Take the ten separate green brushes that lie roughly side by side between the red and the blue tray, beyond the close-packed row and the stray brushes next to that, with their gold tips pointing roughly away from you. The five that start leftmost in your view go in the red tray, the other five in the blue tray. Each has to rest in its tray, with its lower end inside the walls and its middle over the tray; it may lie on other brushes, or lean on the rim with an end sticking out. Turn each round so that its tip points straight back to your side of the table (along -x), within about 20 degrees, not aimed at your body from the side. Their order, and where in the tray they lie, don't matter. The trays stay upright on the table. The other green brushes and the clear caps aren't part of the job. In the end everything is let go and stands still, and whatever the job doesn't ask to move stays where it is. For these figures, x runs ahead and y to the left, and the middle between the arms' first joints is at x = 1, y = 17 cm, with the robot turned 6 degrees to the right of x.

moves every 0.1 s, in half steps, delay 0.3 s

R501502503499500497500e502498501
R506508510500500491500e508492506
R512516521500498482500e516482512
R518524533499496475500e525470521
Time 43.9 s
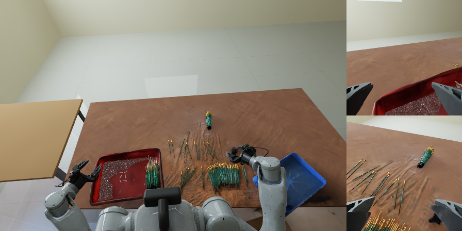C549 R582732380463557573589501545080e597726263 L381733364528528592596501470079e413753256

R522530543498494466500e533458529
R524532551498492457500e537450538
R525534558499488451500e539440545
R526534567502484445500e537432553
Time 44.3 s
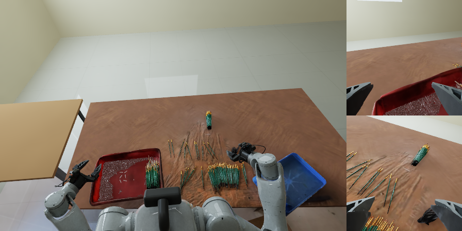C549 R585735386471562573587486547080e600721267 L381733364528528592596501470079e413753256

R524536571502480439500e535426561
R516532574505474434500e529420569
R507528579506468432500e521414576
R495528580507462430500e513410586
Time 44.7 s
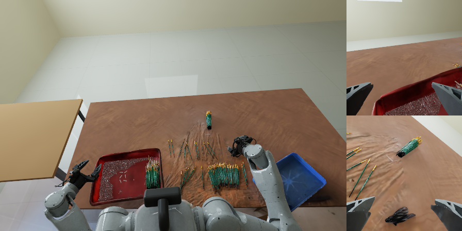C549 R591741400490568573570453554080e607708277 L381733364528528592596501470079e413753256

R482528580507454428500e501408591
R465532574506448427500e488410596
R448538564504442431500e475412599
R439538553502436435500e463414597
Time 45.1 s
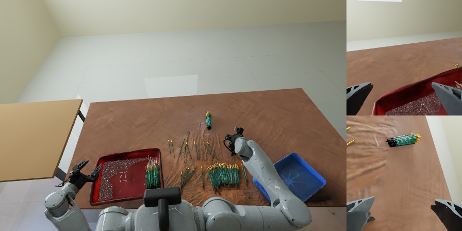C549 R591744417504563578522424561080e609691293 L381733364528528592596501470079e413753256

R432538545501430436500e450420596
R425554527495428440500e439428595
R429568506489428444500e428436592
R435572492485426447500e420444586
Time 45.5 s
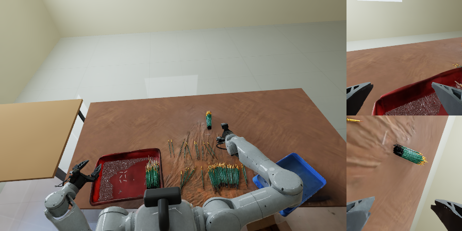C549 R578750430496559581458426552080e603674312 L381733364528528592596501470079e413753256

R447574477482430449500e414452579
R461570466478434452500e410462573
R473564459475438455500e408468563
R490556455473446459500e410476555
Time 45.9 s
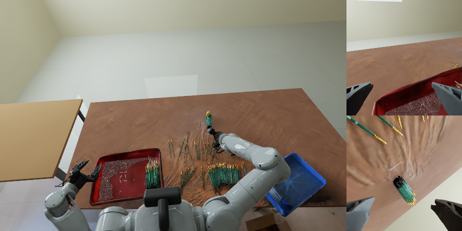C549 R563763429480570568414454522080e588663329 L381733364528528592596501470079e413753256

R501546456473452463500e414484546
R510536460474458466500e420490537
R516526466478464467500e428494530
R516516470481472471500e439496522
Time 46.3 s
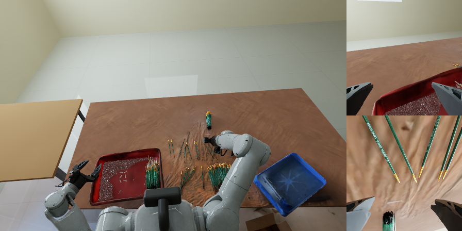C549 R559775419478587545402481490080e571657340 L381733364528528592596501470079e413753256

R516510476484478477500e450498516
R511504485487484485500e464500512
R511504492492492489500e479502508
R505502498e490502502
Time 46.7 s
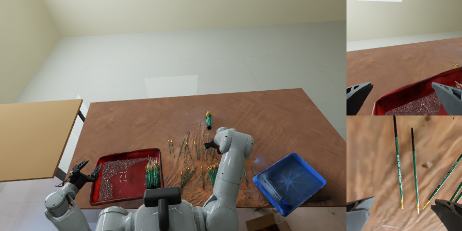C549 R562778413488595528405497470080e559656345 L381733364528528592596501470079e413753256

hold
hold
hold
hold
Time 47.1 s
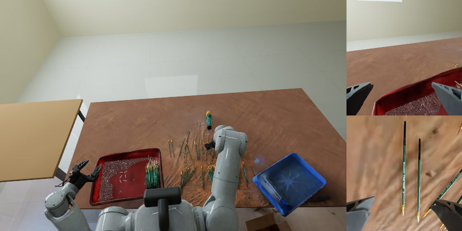C549 R563778412492597524406500467080e556656346 L381733364528528592596501470079e413753256

R501504498500500500460
R501508498500500500460
R501510498500500500460
R500510500500500500474
R499510502502500501486
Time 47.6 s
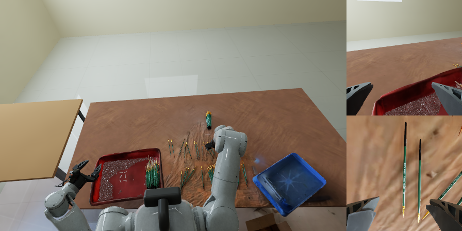C549 R563779412492597524406500467042e556656346 L381733364528528592596501470079e413753256

R499510502502500501495
R500510500
R499510502
R499508502
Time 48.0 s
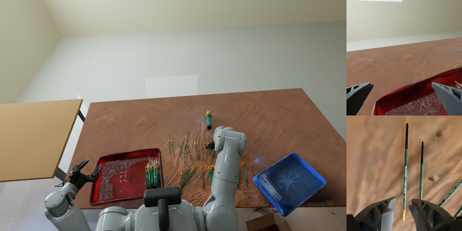C549 R563781412492597524406501466022e556657347 L381733364528528592596501470079e413753256

R497508501
R497510501
R497510501
R497508501
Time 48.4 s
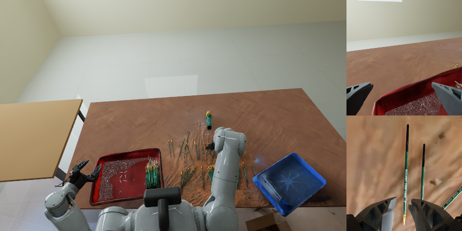C549 R563783412492597524406501466022e556659347 L381733364528528592596501470079e413753256

R499506502
R498506504
R498506504
R496506503
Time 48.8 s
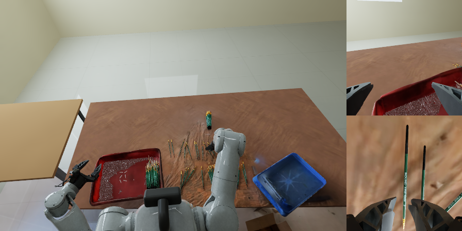C549 R563784412492597524406501466022e556660348 L381733364528528592596501470079e413753256

R497506501
R497506501
R499506502
R499506502
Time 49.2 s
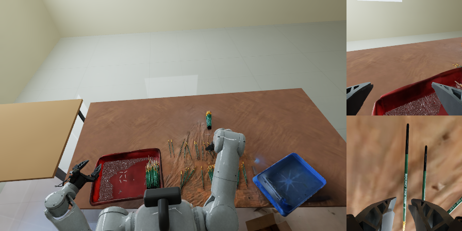C549 R563786412492597524406501466022e556661348 L381733364528528592596501470079e413753256

R499506502
R496506503
R497508501
R498510499
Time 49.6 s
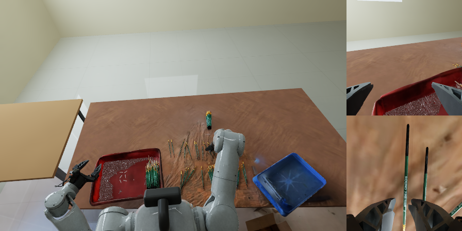C549 R563787412492597524406501466022e556661349 L381733364528528592596501470079e413753256

R500500500
R500500500
hold
hold
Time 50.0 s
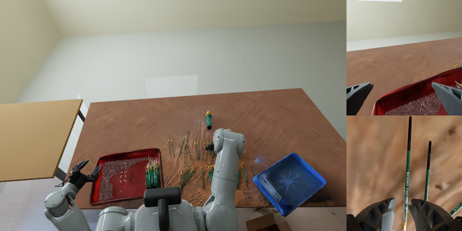C549 R563787413492596525406501466022e556662349 L381733364528528592596501470079e413753256

hold
hold
R498502499500500500478
R500502500501500498478
R500500500501500498490
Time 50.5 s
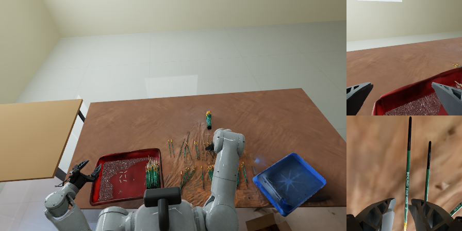C549 R563787413492597525406501467016e556662349 L381733364528528592596501470079e413753256

hold
hold
hold
R499472497
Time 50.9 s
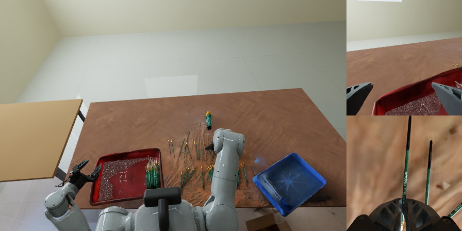C549 R564787413493596525406501467004e556661348 L381733364528528592596501470079e413753256

R499442497
R505422504502516501497
R509418504504532502497
R514420498503538499497
R519418493503538499497
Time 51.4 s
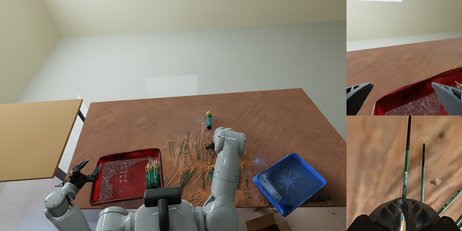C549 R564777412494597525403501475004e556654345 L381733364528528592596501470079e413753256

R523418493503538499497
R528420491503540499497
R528420491503540499497
R529420490503538499497
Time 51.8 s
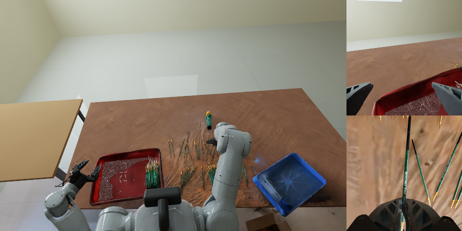C549 R568764410501597526400501500004e555645339 L381733364528528592596501470079e413753256

R529418490503538499497
R529420490503540499497
R531420490503538499497
R532420489501538498497
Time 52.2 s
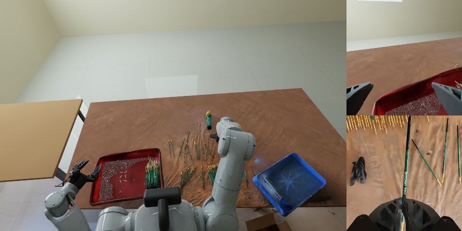C549 R573750407508597524404500529004e553637332 L381733364528528592596501470079e413753256

R521448497501522498497
R508476506504506497497
R502494501
R500496500
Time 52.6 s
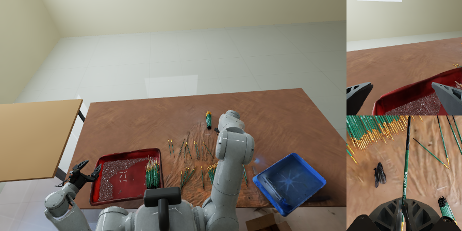C549 R578737405514597522414501551004e549631327 L381733364528528592596501470079e413753256

R502496501
R502496501
R502496501
hold
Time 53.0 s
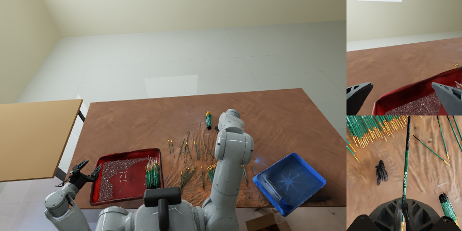C549 R578737405514597522414501551004e548631326 L381733364528528592596501470079e413753256

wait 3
R505500503504504502497e504502500
R523502511510514507497e520504500
R553504519517530515497e539508501
R589506522526546519497e555514500
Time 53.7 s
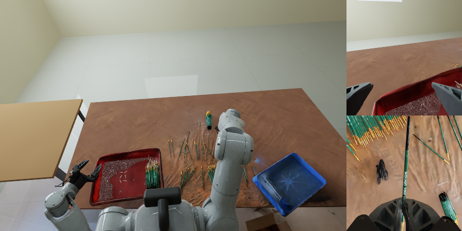C549 R579736405514596523415500552004e550631326 L381733364528528592596501470079e413753256

R623510516532560522497e570520498
R655518500534574523497e580526494
R686528477533584520497e587532490
R705544445530590516497e588540486
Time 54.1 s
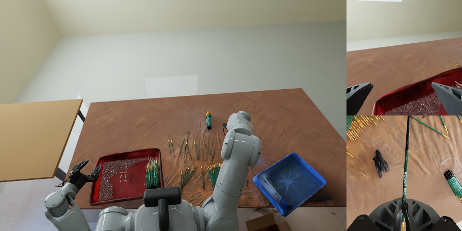C549 R595736410512592537436479573004e559633325 L381733364528528592596501470079e413753256

R714558407525594512497e588544482
R707570372520594509497e584548478
R687580343514590509497e578550475
R660584326506584505497e570550473
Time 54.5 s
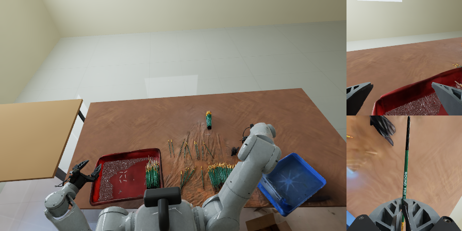C549 R640745398532584545502452588004e577641322 L381733364528528592596501470079e413753256

R630580325501576503497e558548475
R591570344498562504497e546542478
R561554376499546502497e533532482
R532534422497528501497e520520490
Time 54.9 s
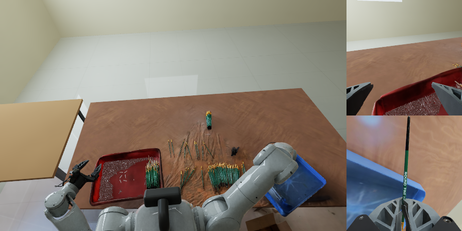C549 R670760365550583525551449569004e589650318 L381733364528528592596501470079e413753256

R513514468497510501497e509510495
R503504495
hold
hold
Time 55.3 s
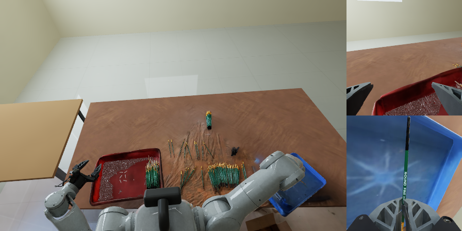C549 R676765351552584515562450560004e594654315 L381733364528528592596501470079e413753256

hold
R501514498500518500497
R501524498500534500497
R497532505502538501497
R498532504502538501497
R497532501500538500497
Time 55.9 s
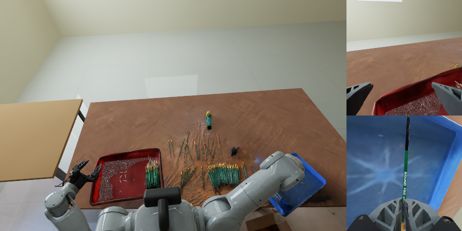C549 R676767350554584508569450552004e595657316 L381733364528528592596501470079e413753256

R497532501500538500497
R499532502500540500497
R499532502500540500497
R499532502500522500497
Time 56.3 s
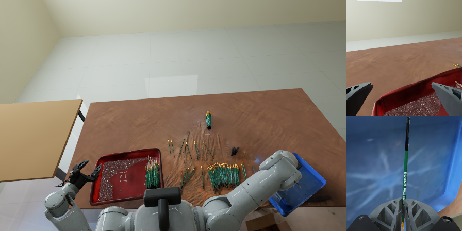C549 R676773350555584493581450530004e597665319 L381733364528528592596501470079e413753256

R500534500
R500534496
R500532500
R501522498
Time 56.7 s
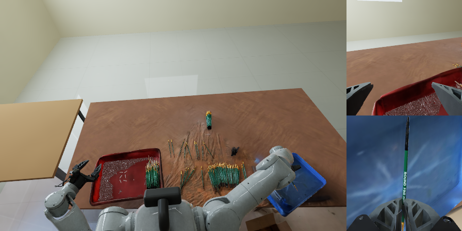C549 R676779350552584483585450516004e598673322 L381733364528528592596501470079e413753256

R501512498
R500506500500500500514
R499504502500500500513
R500502500500500500510
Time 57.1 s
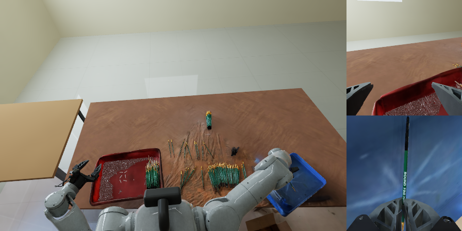C549 R676783350552584483585450516005e598677323 L381733364528528592596501470079e413753256

hold
hold
hold
R499472502
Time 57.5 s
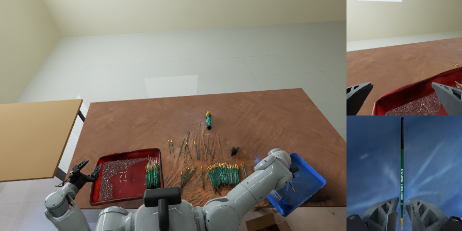C549 R676783350552584483585450516015e598676323 L381733364528528592596501470079e413753256

R500444500
R492426507
R482426514
R467426518
R457426520
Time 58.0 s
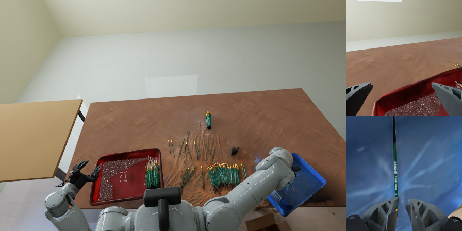C549 R675773350552583483585450516015e597669321 L381733364528528592596501470079e413753256

R448424522
R444424524e453428506
R442426525e444430511
R443424522
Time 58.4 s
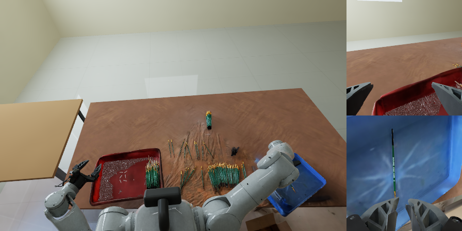C549 R666760353552584483585450515015e591656320 L381733364528528592596501470079e413753256

R442426519
R441426523
R465454514e454464509
R488484507e470484512
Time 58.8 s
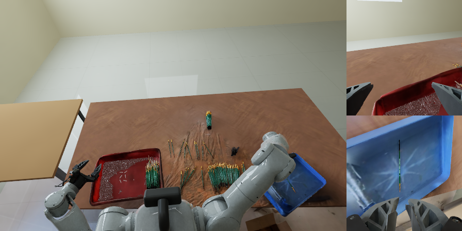C549 R654745358552583483585450516015e583645321 L381733364528528592596501470079e413753256

R503498493
R500500496
hold
hold
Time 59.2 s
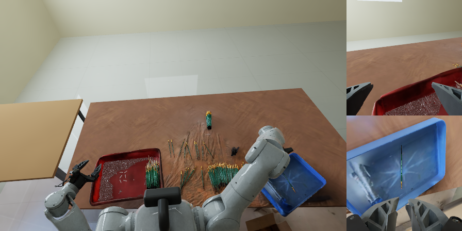C549 R651741359552584484585450516015e578641321 L381733364528528592596501470079e413753256

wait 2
R497502507502498501500e499500502
R486502535504494500500e494502508
R468504573510490498500e487504518
R447506612517484497500e479508530
R422512638521478499500e471512537
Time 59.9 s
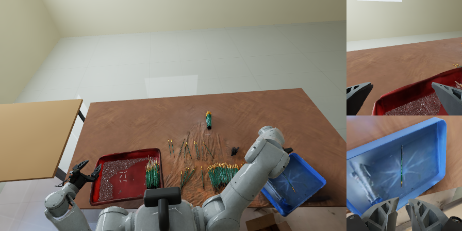C549 R649742363553584486585449516015e576641323 L381733364528528592596501470079e413753256

R392520657521476501500e466518544
R362528669524474505500e461524550
R331538670527474508500e456530555
R301548658525476512500e451536557
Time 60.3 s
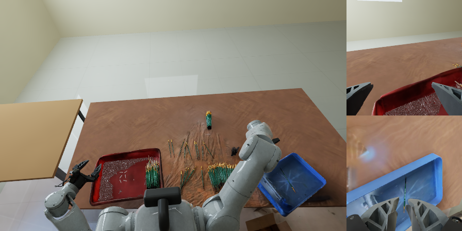C549 R632745391554584506582446520015e571644330 L381733364528528592596501470079e413753256

R274560641525478518500e448544557
R254568618522482524500e447550555
R242572586516486527500e447554552
R236572557511490532500e446558548
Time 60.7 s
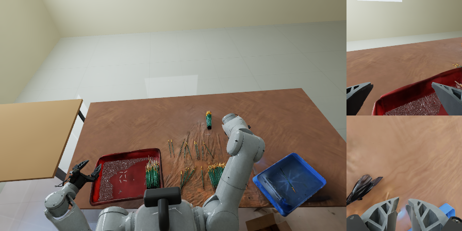C549 R598752419545585527583449522015e563650339 L381733364528528592596501470079e413753256

R238572524508494535500e447560541
R249566496501500536500e451560534
R267560474494504535500e453560529
R290550458491506533500e456556523
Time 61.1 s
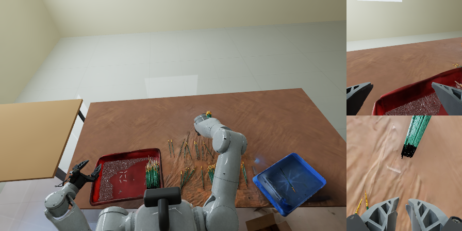C549 R541768431522590538592468522015e551662349 L381733364528528592596501470079e413753256

R317542447488508530500e461550517
R347530445488508525500e467544513
R379520452488506521500e476536509
R412512461490506515500e482528505
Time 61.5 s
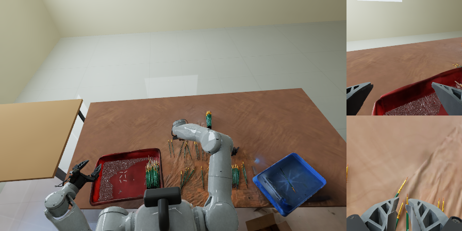C549 R505776424505594532597488519015e544671353 L381733364528528592596501470079e413753256

R449506478494504508500e489516504
R477502492e495508502
R496500500
hold
